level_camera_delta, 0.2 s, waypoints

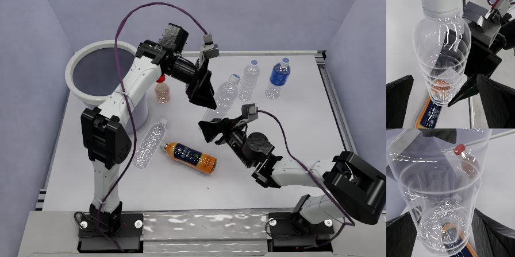R 53 759 452, -56 -4 83, 67 56 49, 64. L 61 677 485, 90 39 -21, 1 -48 -88, 86. Camera 964, 0 87 49, 100 0 0

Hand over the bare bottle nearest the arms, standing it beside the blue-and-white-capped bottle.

R498488498504499503484 L530503501505497499501
